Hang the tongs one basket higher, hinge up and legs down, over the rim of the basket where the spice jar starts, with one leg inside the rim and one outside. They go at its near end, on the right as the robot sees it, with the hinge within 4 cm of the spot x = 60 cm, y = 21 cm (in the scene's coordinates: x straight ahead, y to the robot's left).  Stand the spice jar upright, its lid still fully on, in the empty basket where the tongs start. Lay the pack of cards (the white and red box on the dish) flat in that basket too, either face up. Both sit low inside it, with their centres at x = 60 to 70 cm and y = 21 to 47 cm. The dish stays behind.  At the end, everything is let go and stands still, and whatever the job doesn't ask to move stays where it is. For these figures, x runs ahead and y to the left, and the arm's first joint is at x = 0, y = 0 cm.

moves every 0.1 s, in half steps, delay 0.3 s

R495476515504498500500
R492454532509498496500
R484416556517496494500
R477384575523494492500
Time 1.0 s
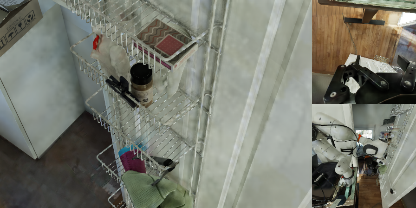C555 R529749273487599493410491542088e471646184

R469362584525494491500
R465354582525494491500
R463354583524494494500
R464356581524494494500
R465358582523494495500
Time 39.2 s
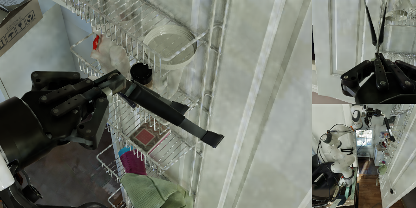C555 R490611335576514563436510576005e417677203

R506490527
R509490525
R514488522
R515488519
R516488518
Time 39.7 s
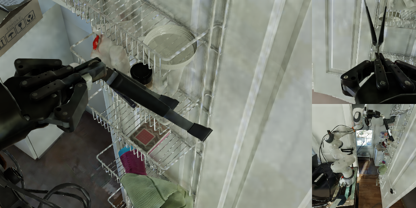C555 R485613340577514562437512576005e416678207

R516488518
R516488518499504498496
R516488518
R519486514
R524484511
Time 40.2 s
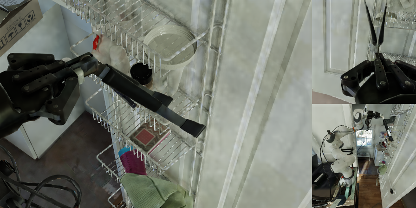C555 R482613342577514562437513576005e416679209

R529484508
R529484505
R529484505
R527486504
R519486504
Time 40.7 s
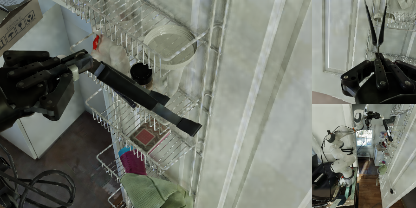C555 R481614343578513561437514577005e416679210

R510490505
R503492505
R499496506
R496500505
R495502503
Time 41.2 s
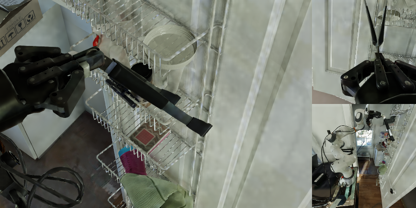C555 R485612344580513559439514578005e416678212

R494504502
R496504500
R497504499
R500506500
R503506501
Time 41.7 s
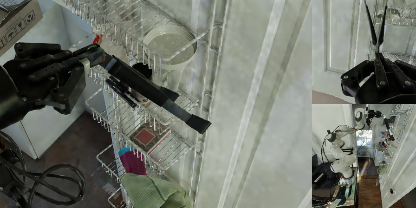C555 R485611344579513560439513578005e417677212

R503506501
R503506501
R502504499
hold
hold
hold
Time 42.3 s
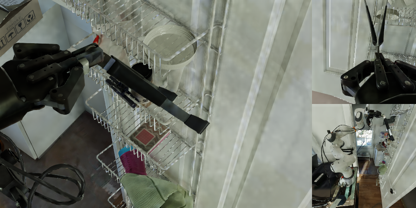C555 R485612344579513560438513577005e417677212

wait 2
R505506504498502501496
R509512506498502504496
R514516510496502505496
R516520514494502506496
R516520514494502509496
R517520515494502509496
R519526514494504509496
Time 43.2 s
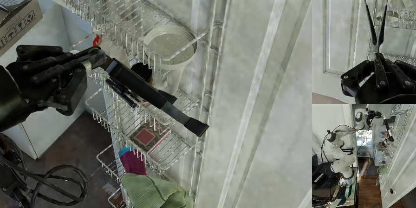C555 R486614345578515560438514577005e417677212

R521532515494504506496
R524540515494504506496
R527544516495504503496
R527544516497504502496
R528544518
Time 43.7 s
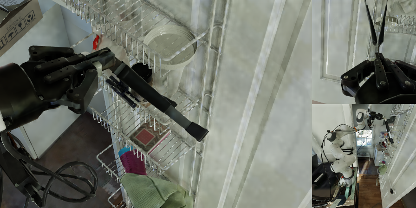C555 R489619348578520560437514577005e418675212

R528542518498504501496
R528542518
R525542520
R523542521501504502496
R522540519
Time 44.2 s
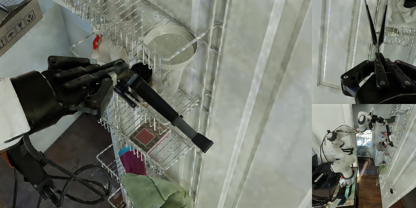C555 R493628351578523558438517577005e418675213

R520536516501504502496
R518528512
R513516508
R512512507
R512510507503504501496
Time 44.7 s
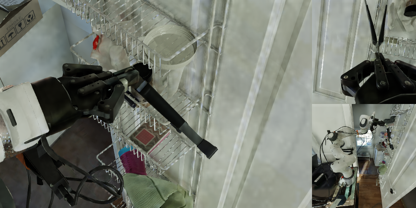C555 R496636354578524557438519576005e418676214

R513512508503506501496
R513514508503506501496
R514514510504506502496
R513510506504504502496
R512504504506504501496
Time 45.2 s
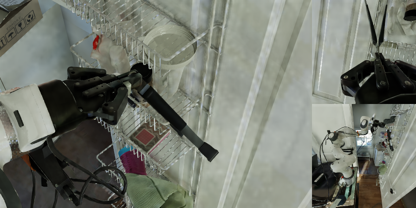C555 R496639355578525557438520576005e418676215

R508500502506504501496
R508498502506504501496
R507498500506504501496
R507498500506504501496
R507498500
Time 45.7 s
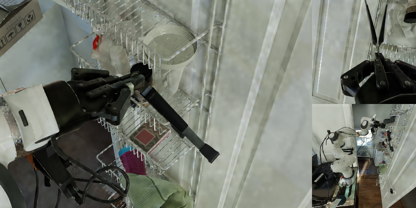C555 R497641356579525557439520577005e417677216

R504496500
hold
R497496499
R496498498
hold
hold
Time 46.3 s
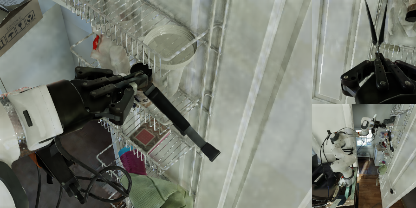C555 R498641356579524556440518578005e417678217

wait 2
R505512504
R509522506
R511532510
R515540512
R518542512501496502496
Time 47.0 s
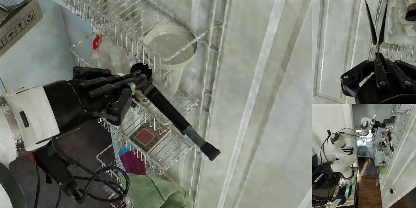C555 R498641356580523556440518578005e416679218

R520544513500496504496
R524544511502496506496
R522546512501496509496
R521546515499494510496
R519546519497494509496
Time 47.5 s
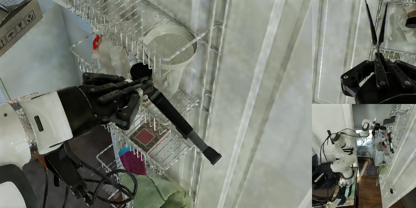C555 R502649358579525556440517578005e416679219

R519544521495494510496
R521544525493494512496
R519544526492494513496
R520544527490494511496
R517540527488494510496
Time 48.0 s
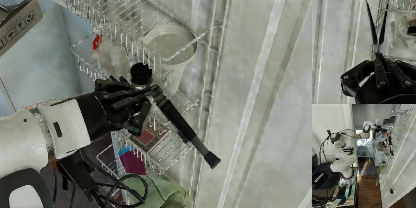C555 R505655360578529556439515578005e417678220

R516536525487496509496
R514532525484496508496
R511528524483496506496
R511526524480498506496
R508526523478498507496
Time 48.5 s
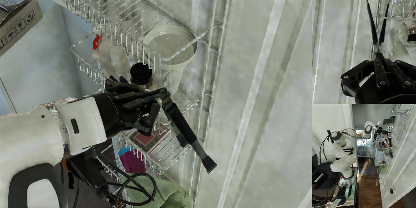C555 R508661363576534555438514577005e419675222

R507526522478498507496
R508524519478498507496
R506526517479496509496
R507530515479496509496
R509532513482496509496
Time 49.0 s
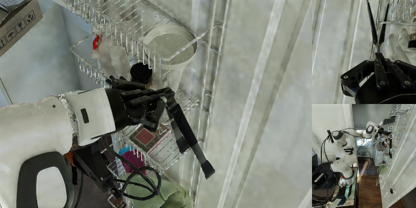C555 R510665366576540552438517577005e421673225

R509534511482496509496
R509534511482496509496
R510536508480496510496
R510534505482496512496
R511534502484496513496
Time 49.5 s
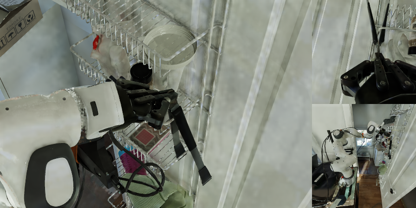C555 R511669368574545550437518576005e424670227

R510530501486496511496
R510530501486496511496
R507530500486496511496
R507530500487496513496
R504524500488496510496
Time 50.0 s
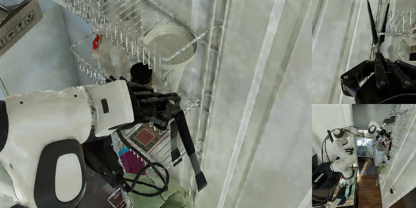C555 R513673369571551549436517575005e426668228

R503518501490496507496
R502516499490496507496
R502516499492496505496
R501516497492496505496
R501516497492496505496
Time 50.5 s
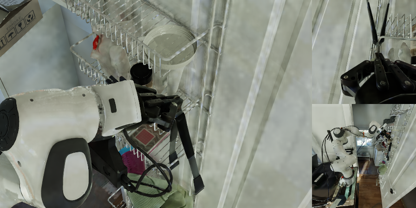C555 R514675369569554548435516574005e428666228

R501514497492496505496
R499510498492498503496
R498506497
hold
hold
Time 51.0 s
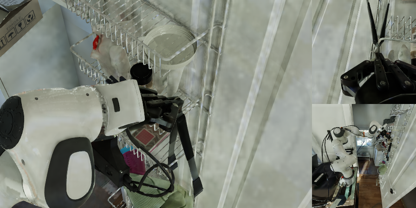C555 R514676369567557548434517573005e429664228

R498496497
R499496498
R499494498
R500494500
R500494500
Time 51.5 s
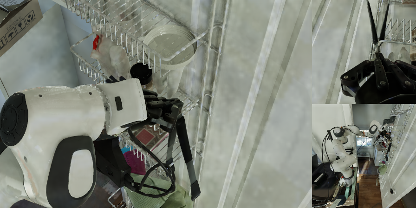C555 R514677369566558547433518572005e430664228

R502494499
R502494499
R502494499502502499526
R502494499503502501526
R500496500503502501524
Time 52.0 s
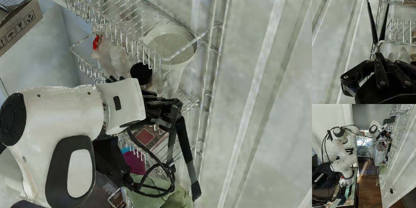C555 R514677369567558547433519572005e430664228

R497500502503500501515
R493504504503500501507
R493504504
R495504503
R495504503
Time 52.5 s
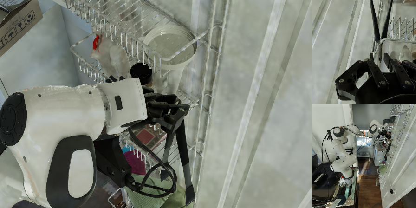C555 R515676368567557547434519573031e430664228

R497506502
R497504502
R499504503
hold
R482486488
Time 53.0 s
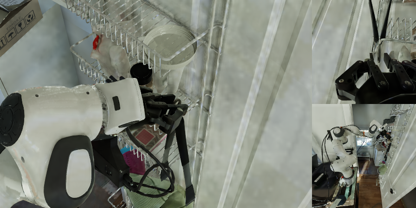C555 R514676368567557547434518573031e429664227

R465470475
R442452462
R428442451499502503500
R416448469503508505536
R412458493507514507536
R426472507507516507533
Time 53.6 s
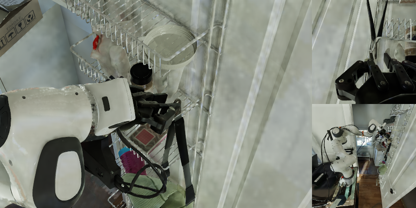C555 R507672366567556548433517572031e428665225

R435484528509518506525
R443490541510520508516
R452494548510520508507
R460494545507518507500
R474492534505514504500
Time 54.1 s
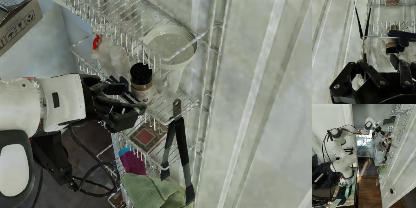C555 R491667366567557547437510577068e425668223

R479490526503512505500
R481490522503512505500
R481490519503510505500
R483490518502508503500
R486490516502508503500
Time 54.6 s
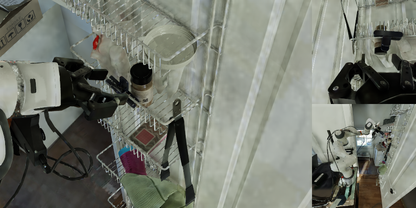C555 R484667373569556545444504582067e424671231

R488490515502508503500
R488490515502508503500
R488490515502506503500
R492492510
R496492505
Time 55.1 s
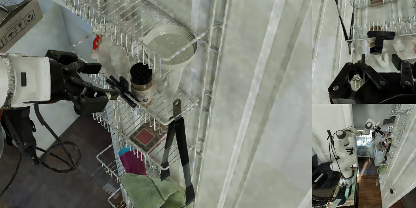C555 R481667376570557544447501585067e424673234

R501492502
R503492501
R503492501
R503492501
R501494502
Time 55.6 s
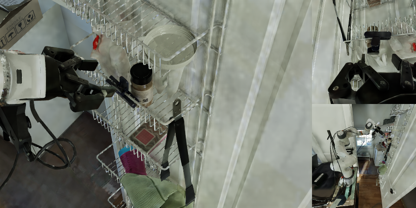C555 R480667377570557544447500585067e424673236

R500496500
hold
hold
hold
hold
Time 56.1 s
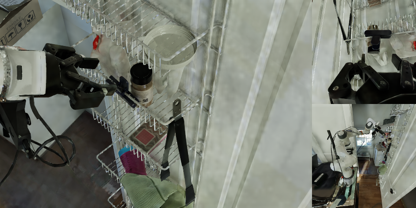C555 R480666377570557543448500586067e424673237

R519516511
R536530522
R555544533
R561548539
R551538531
R542532528
R533526521
